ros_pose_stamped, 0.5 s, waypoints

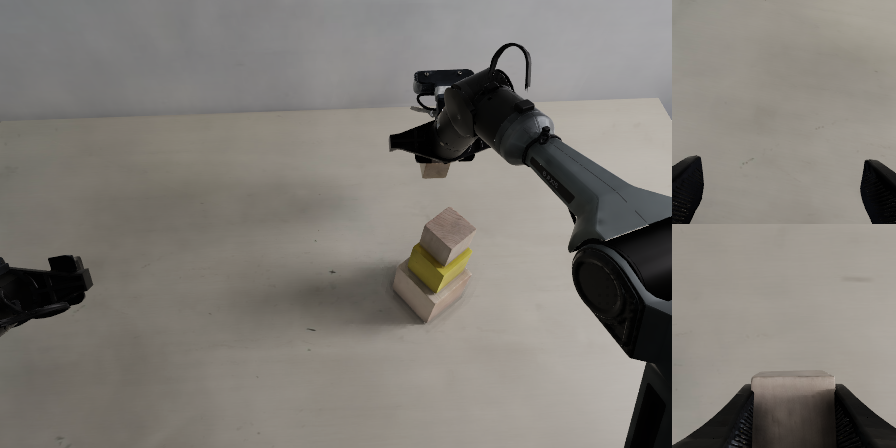R 494 -164 145, 41 0 -91, 1 -100 0, 39. L 261 356 218, 68 14 -71, 21 -98 0, 86. Camera 5 9 726, 53 -2 -85, -3 -100 0
right_pose: {position: {x: 0.4945, y: -0.1641, z: 0.1446}, orientation: {x: 0.978, y: 0.005, z: 0.210, w: 0.001}}
right_gripper: {position: 0.0387}
left_pose: {position: {x: 0.2614, y: 0.3558, z: 0.2178}, orientation: {x: -0.921, y: -0.098, z: -0.376, w: 0.038}}
left_gripper: {position: 0.0862}

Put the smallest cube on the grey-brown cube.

right_pose: {position: {x: 0.3665, y: -0.1581, z: 0.2551}, orientation: {x: 0.943, y: 0.265, z: 0.196, w: -0.051}}
right_gripper: {position: 0.0000}
left_pose: {position: {x: 0.2615, y: 0.3558, z: 0.2179}, orientation: {x: -0.921, y: -0.097, z: -0.375, w: 0.039}}
left_gripper: {position: 0.0856}
